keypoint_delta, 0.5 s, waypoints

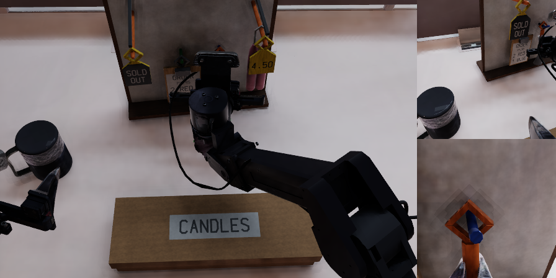R 14 607 585, 8 12 99, 100 0 -9, 11. L -259 504 309, 26 27 93, 96 0 -27, 86. Camera 721, -1 82 58, 100 1 0

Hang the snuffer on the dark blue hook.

R501504500482503502518502499 L499499504503506498494506500
